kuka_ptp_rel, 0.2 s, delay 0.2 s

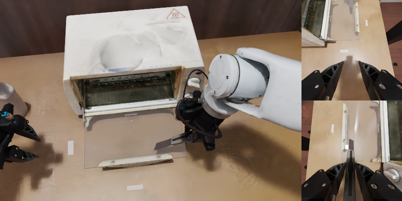R joints -4 -49 -15 -84 33 33 55, 451 -114 93, -1 28 -96, 100 1 -1, 23. L joints 3 -31 17 -75 -32 5 -66, 453 276 114, 0 -41 -91, -100 0 0, 43. Camera 176 18 745, 51 -6 -86, -11 -99 0

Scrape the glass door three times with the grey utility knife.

R: PTP_REL {A1 -0.48, A2 -2.04, A3 0.57, A4 0.34, A5 0.60, A6 1.62, A7 -0.91}
R: GRIP(0.0)
L: GRIP(43.7)
